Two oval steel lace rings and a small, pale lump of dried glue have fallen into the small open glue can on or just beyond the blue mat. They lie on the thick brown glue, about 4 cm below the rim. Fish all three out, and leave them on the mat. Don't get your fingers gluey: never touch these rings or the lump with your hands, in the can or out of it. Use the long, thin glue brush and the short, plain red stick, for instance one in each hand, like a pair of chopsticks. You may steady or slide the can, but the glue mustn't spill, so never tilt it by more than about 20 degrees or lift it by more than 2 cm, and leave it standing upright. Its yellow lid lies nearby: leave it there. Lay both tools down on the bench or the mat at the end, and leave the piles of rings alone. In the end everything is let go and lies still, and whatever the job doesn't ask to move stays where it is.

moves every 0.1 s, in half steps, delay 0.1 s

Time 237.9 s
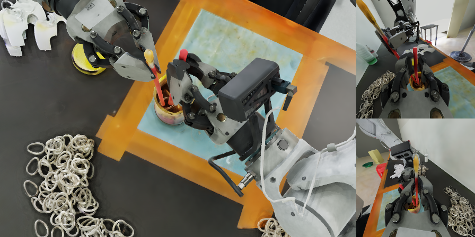C575 R499607291572500430431510429006e439547384 L506621301429497570569515570012e603568278

R497502504497500499495 L504500487
R497500504 L503500487503500501490
R499500503497500499495 L503500485
R500500504 L502500486503498501490
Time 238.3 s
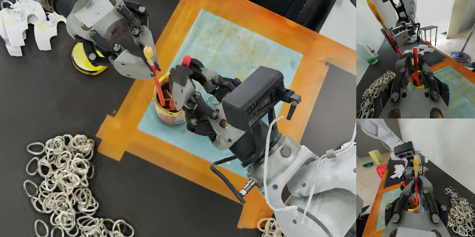C575 R499607292572499430431509428006e439547385 L506621300430495571570515570012e602568278

R500502504496500497495 L502500486
R502502504 L502500486
R504502503 L501500484501500502490
R505498502 L500498491e501510506
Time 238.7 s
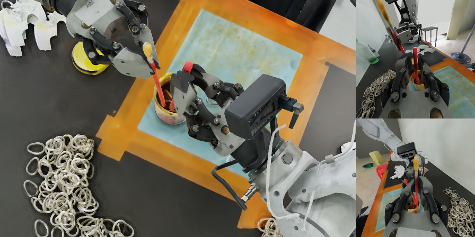C575 R499607292571497430431509429006e439548385 L507621298430493571569514571012e602569279

R504496500 L498496496e511508503
R504488498 L498486496
R502478499 L498478496
R504470500499490498495 L501470502500486500490
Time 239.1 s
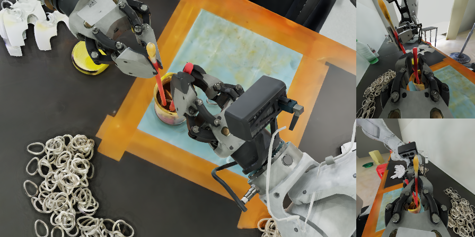C575 R500606292572498431431509428006e439547384 L507620298430494571570514570012e605570279

R506470499499478498495 L502464508499474503490
R507476496498476501495 L506468515500476504490
R506482495498480501495 L504476516502482504490
R505484497500482500495 L501478511501482502490
